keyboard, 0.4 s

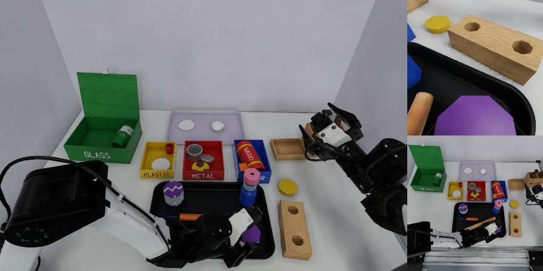R 279 376 496, -35 -18 92, -71 69 -13, 77. L 121 635 328, 77 50 40, 46 1 -89, 56. Camera 677, 1 66 75, 100 -1 0

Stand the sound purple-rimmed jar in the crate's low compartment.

L> a3 r20 j1 x42
